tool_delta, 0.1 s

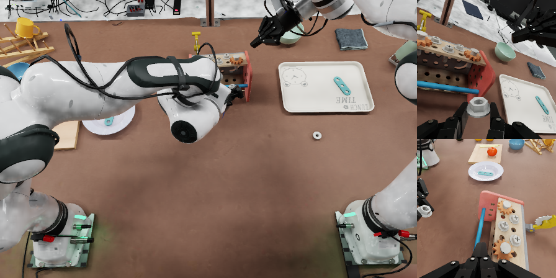R 147 774 754, -72 67 -15, -21 -1 98, 0. L 66 822 591, 40 53 75, 86 -50 -11, 32. Camera 1049, -2 90 44, 100 2 0

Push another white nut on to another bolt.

R496523527503492482500 L498458520497501516468
